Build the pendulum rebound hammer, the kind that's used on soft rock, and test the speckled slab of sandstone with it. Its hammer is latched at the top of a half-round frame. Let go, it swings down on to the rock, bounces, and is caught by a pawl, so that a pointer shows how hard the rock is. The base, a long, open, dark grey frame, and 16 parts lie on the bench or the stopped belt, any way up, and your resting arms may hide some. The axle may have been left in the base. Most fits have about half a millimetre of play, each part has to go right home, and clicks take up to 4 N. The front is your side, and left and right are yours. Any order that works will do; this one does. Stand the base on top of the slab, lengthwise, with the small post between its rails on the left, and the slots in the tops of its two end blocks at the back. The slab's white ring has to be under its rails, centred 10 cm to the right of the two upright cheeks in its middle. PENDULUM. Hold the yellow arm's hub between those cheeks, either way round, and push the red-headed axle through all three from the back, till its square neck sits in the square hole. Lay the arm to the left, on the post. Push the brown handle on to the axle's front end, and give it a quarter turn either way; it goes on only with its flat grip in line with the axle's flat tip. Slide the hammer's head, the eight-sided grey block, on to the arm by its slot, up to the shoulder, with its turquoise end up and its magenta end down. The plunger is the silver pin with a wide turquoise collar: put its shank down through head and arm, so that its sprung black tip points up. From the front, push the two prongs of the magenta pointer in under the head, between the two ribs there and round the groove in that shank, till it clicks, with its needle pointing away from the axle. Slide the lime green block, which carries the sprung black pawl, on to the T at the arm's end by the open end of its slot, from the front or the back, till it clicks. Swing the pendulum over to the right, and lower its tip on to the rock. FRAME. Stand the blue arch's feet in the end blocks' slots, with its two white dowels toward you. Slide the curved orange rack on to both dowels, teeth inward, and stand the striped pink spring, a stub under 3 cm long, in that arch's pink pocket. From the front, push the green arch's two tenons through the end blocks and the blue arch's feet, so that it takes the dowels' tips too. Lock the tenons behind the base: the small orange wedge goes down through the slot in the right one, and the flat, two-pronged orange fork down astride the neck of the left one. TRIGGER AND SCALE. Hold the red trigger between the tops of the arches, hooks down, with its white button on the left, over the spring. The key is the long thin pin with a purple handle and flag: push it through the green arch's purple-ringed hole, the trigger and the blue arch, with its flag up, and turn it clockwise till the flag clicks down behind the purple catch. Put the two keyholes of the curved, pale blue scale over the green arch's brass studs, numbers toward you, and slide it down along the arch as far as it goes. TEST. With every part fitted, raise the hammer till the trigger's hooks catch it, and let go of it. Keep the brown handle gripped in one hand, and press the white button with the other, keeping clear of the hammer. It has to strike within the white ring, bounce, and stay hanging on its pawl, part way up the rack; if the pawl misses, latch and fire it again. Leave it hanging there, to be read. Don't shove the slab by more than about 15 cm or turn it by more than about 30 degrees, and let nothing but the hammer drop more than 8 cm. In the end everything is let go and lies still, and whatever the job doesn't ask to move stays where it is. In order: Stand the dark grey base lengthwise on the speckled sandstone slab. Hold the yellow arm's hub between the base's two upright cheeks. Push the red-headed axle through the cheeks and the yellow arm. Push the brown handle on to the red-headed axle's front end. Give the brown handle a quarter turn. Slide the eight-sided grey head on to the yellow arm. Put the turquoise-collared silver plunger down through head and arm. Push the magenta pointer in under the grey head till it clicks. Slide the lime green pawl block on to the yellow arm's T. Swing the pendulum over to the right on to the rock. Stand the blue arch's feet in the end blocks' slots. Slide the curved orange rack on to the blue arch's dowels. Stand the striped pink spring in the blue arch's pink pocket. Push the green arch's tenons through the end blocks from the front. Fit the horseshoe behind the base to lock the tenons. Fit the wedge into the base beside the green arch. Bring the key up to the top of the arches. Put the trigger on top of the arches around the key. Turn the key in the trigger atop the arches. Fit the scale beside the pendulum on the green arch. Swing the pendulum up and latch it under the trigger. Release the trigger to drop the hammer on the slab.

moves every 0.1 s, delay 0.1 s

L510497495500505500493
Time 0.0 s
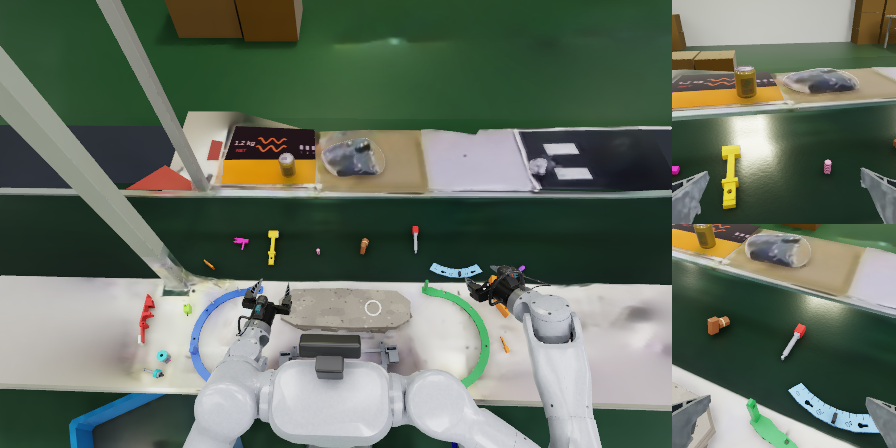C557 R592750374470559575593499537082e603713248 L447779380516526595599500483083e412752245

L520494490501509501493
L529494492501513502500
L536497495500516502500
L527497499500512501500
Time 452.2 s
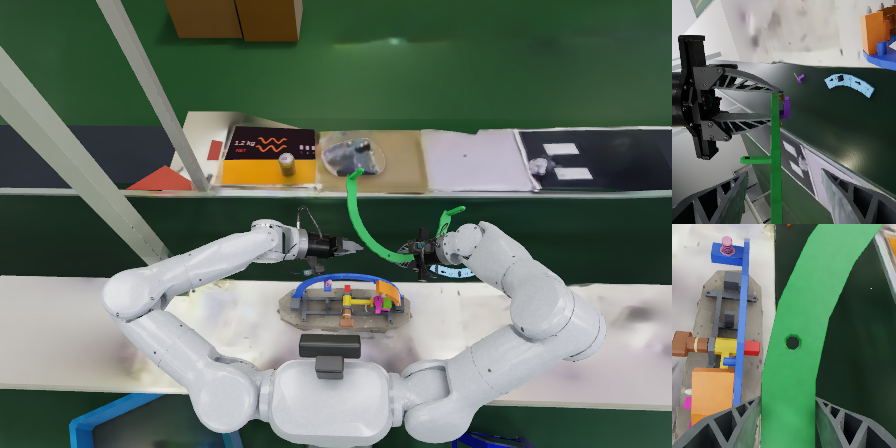C557 R536748384436572525510476597026e584653308 L510734385589542515455586526039e389691332

R495499500500501501490
R495499500500501502490
R494499501
R494499501499502502490
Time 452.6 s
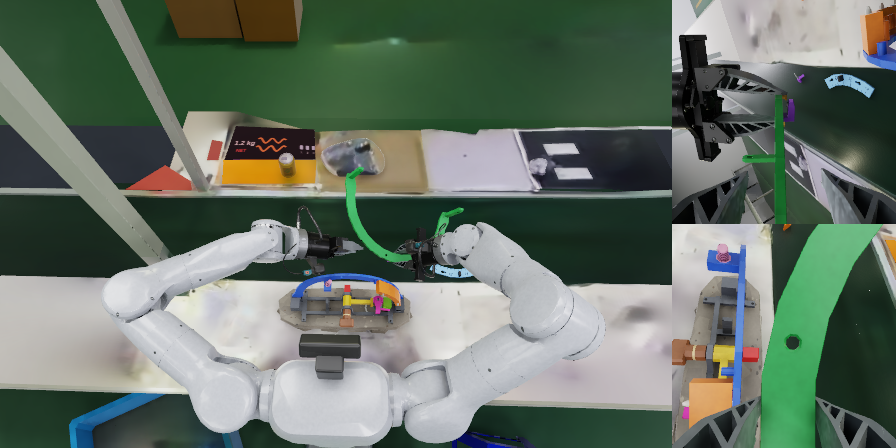C557 R534748384435571525511476596026e584653308 L510734385589542515455586526039e389691332

R496499500
hold
hold
hold
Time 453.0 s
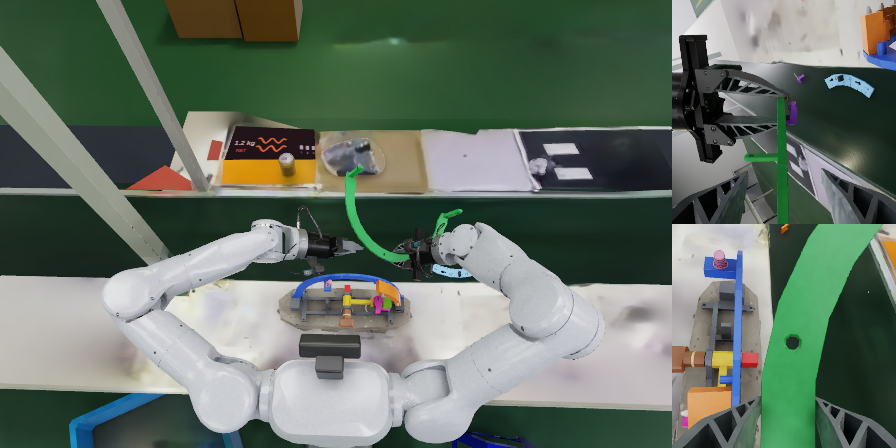C557 R533748384434571526513477597026e584653308 L510734385589542515455586526039e389691332

hold
L505502500500500500483
L510504501500500500483
L516506502499500500490
L518507502
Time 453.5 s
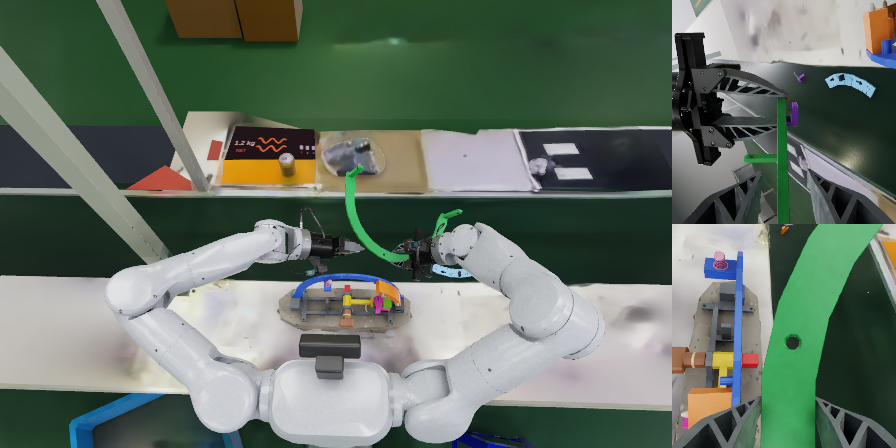C557 R533747384434571526513477597026e584653308 L514735386589542515455586525023e391690334

L512505501
L510505500
L510504502
L510505500
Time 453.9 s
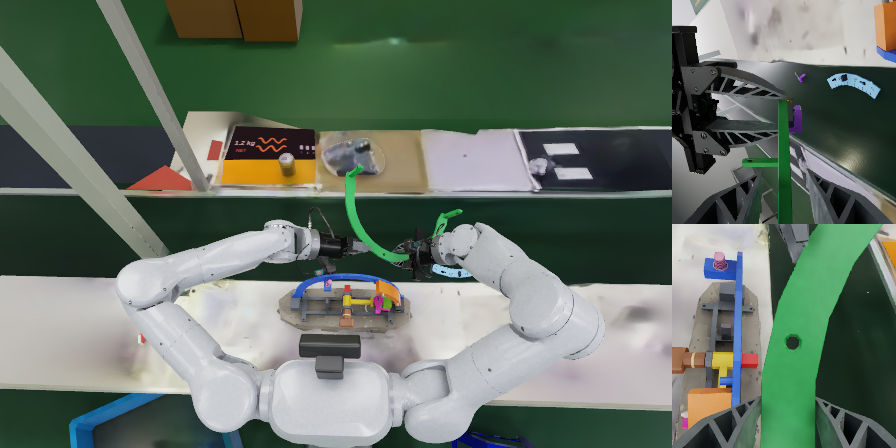C557 R533747384434571526513477596026e584653308 L519737386589543515455586525023e395690338

L508504501499500499500
L505502500
L505502501
L506502501
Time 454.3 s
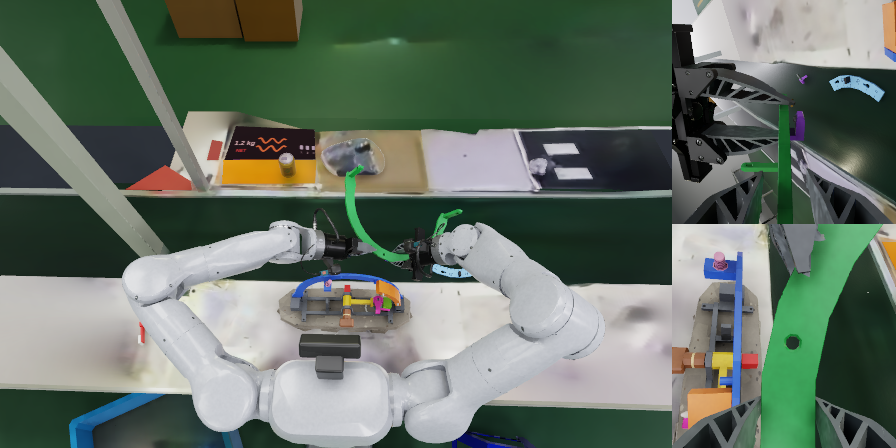C557 R533747384434571526513477596026e584653308 L521738387590542514456586525023e397691340

L507504500
L506503500
L503501500500500500477
L501500500500500500477
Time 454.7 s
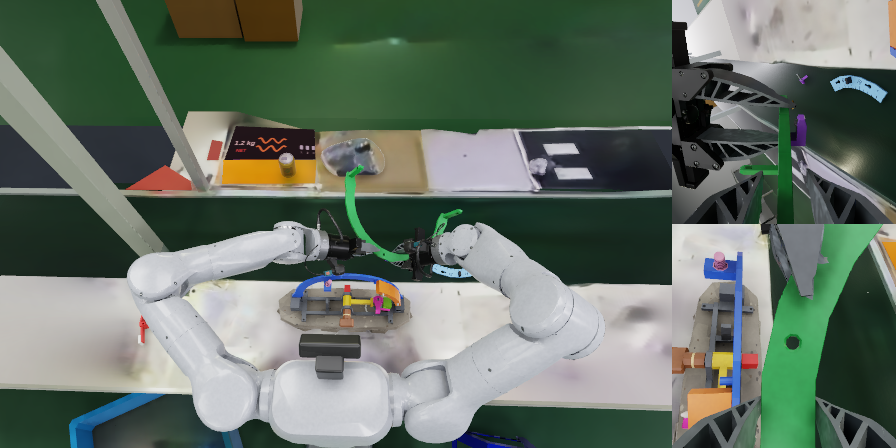C557 R533747384434571526513477596026e584653308 L523739387590542514456586525011e398691341

L500500500500500500490
L500500500500500500494
L500500500500500500494
L500500500500500500494
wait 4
R500500500500500500514
R500500500500500500513
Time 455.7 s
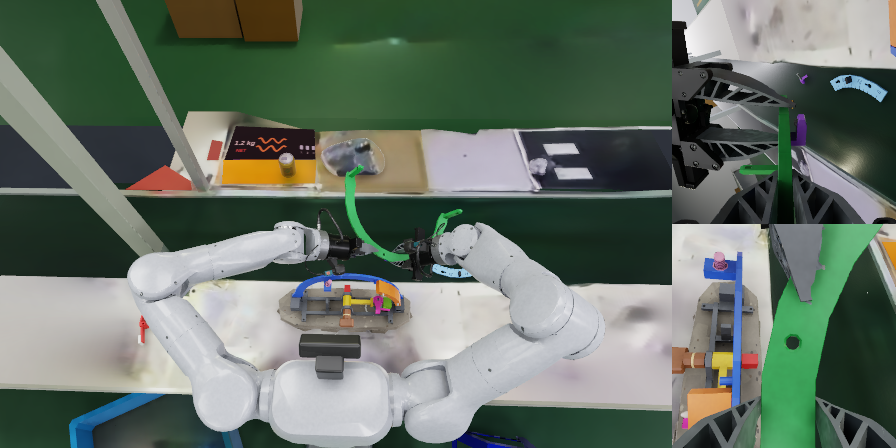C557 R533747384434571526513477596026e584653308 L523739387590542514456586525007e399691342

R500500500500500500511
hold
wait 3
R504496498
R508492497
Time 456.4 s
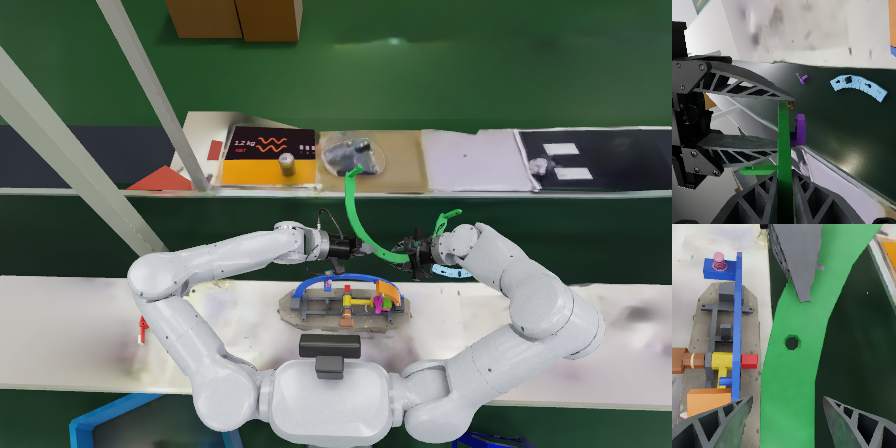C557 R533747384434571525513477597037e584653307 L523739387590542514456586525007e399691342

R511490497
R510490498
R510490498
R510489497
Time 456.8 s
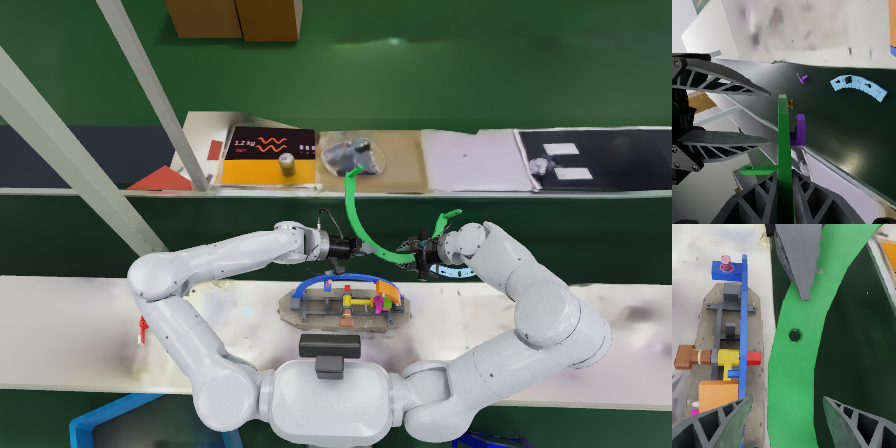C557 R537743382434571525513478597037e585652304 L523739387590542514456586525007e399691342

R511489497
R510490498
R507494500
R503497501
